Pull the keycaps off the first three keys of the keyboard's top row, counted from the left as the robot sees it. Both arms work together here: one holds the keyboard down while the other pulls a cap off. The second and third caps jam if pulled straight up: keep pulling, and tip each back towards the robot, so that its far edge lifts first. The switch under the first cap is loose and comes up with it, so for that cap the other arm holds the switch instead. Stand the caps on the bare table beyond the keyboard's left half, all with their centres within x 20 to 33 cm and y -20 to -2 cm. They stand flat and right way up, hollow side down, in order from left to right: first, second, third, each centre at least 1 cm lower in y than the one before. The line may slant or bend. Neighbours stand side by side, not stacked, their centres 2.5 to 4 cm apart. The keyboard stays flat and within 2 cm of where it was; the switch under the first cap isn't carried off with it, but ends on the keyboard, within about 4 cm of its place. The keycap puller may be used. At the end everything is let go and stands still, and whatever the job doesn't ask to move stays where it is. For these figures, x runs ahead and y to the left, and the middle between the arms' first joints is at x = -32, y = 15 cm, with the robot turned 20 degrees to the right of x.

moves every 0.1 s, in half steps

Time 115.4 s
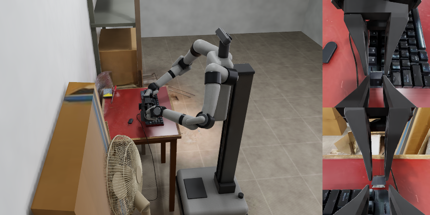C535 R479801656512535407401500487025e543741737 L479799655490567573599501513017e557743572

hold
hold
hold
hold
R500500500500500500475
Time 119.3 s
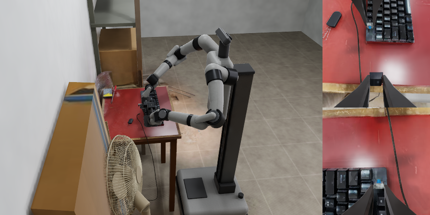C535 R477804659507589455401502489014e533721735 L485792631490572568599500514017e567730558

R493490485531496507490
R495492485530496505490
R499492486522496502490
R499494488516496502490
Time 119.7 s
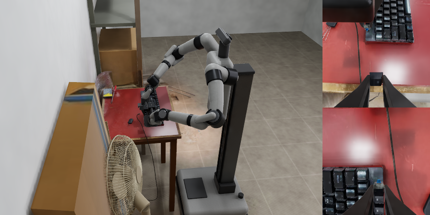C535 R476804657504596472401500488014e529718729 L485792631490572568599500514017e567730558

R500498496508498501490
R502498496
R504498496
R504498496
R504498496
R504498496
hold
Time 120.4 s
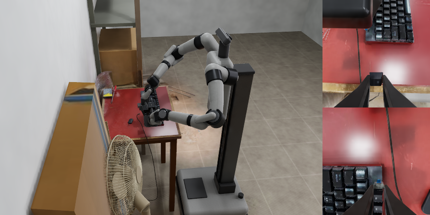C535 R476803657503597474401500488014e528717728 L485792631490572568599500514017e567730558

hold
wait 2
R502510498
R504520500502500500490
R506526499
